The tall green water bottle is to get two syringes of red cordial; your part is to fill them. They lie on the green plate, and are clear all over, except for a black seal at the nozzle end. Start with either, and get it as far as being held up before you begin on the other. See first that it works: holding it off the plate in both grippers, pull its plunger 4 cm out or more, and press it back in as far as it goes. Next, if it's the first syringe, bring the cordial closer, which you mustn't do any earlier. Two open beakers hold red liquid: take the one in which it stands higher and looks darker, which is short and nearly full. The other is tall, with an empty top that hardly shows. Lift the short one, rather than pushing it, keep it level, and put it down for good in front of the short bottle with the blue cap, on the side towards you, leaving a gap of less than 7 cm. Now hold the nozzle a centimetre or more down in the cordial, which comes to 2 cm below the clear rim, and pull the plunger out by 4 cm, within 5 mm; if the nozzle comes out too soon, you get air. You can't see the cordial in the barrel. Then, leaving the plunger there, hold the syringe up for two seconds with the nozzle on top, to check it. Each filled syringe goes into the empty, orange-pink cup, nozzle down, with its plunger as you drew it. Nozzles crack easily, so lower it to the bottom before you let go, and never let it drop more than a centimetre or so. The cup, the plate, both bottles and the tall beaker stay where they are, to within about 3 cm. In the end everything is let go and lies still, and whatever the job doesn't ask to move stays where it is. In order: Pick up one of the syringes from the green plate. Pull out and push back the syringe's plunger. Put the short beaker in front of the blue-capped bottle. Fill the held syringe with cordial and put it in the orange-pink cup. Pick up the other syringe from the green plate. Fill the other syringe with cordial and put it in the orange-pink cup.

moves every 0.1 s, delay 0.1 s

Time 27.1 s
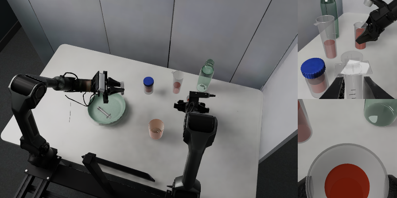C559 R552769410513568572598501482071 L470735410595529512513499401015

R499497502
R499497502
R499497502
R499497502
R499497502
R499497502
R499497502
R499498501
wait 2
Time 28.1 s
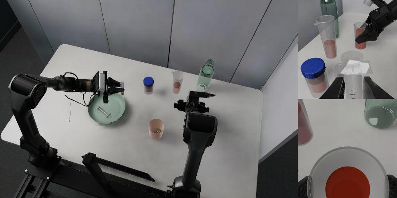C559 R552769410513567573598501482071 L470735410595529512513499401015

R500499500501500500484
R499499500501500500484
R499500500500500500460
R499501499500500500460
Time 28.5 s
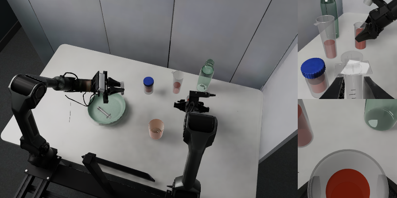C559 R552768410513566574598501482051 L470735410595529512513499401015

R499501498499500500460
R499501498499501500460
R499501499500501500460
R500494498
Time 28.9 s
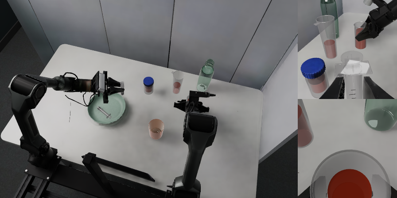C559 R552768410513566574598501482045 L470735410595529512513499401015

R500487498
R495476499499499500490
R490465501500497500490
R472469505501493500490
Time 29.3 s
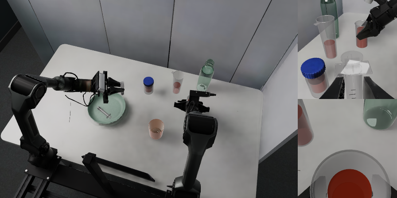C559 R551766409513568572598501482045 L470735410595529512513499401015

R456478508502489500490
R445487508502486500490
R442491508502486500490
R442491509503486500490
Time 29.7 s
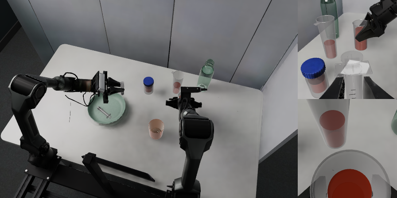C559 R538761411504568573600501494045 L470735410595529512513499401015

R442491509503486500490
R443494509502486500490
R443496508501487500490
R443497508501487500490
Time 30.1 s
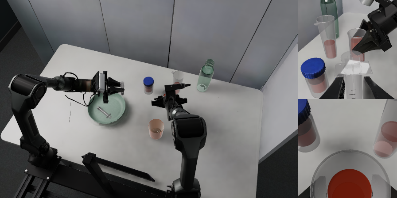C559 R519760413492567574599501510045 L470735410595529512513499401015

R443496507501487500490
R446499507501488500490
R449503506501490500490
R464510504501493500490
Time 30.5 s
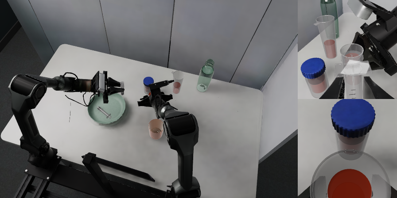C559 R501761415481567572597501525045 L470735410595529512513499401015

R479516503501496500490
R490515503
R496510505
R497504505503500501490
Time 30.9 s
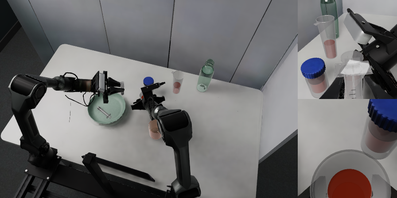C559 R493768415478568570595500530045 L470735410595529512513499401015

R498504504
R499505502
R500505500
R500505499
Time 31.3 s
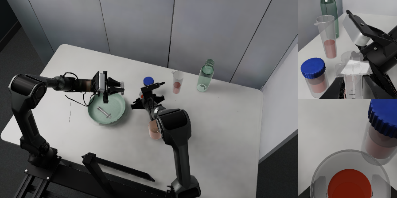C559 R493768417477566572595500530045 L470735410595529512513499401015

R500505498
R500506498
R500506498
R500505498
R500506497
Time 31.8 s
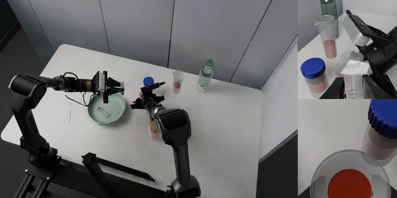C559 R493768417477565572595500530045 L470735410595529512513499401015

R500506497
R500506497
R500506497
R500506498
R500505498
R500505497
R501505497
R501505497
R501505497
R501505497
R501505497
R500505497
R500506497
R501506497
R501505497
R501505497
R501505497
R501505497
R500505497
R500505497498500500528
R501505497498500500528
R501505498498500500523
R500502498499500500505
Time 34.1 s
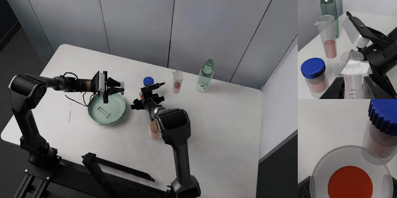C559 R493769417477566572595501530071 L470735410595529512513499401015

R499501498
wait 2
R503493493
R505485487
R508473478501499500500
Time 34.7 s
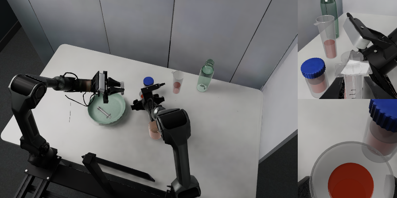C559 R493769416477566571595501530072 L470735410595529512513499401015

R510462473
R512457478508495501491 L509500502
R515456486514491502491 L518500504
R512461493516487505486 L531499508
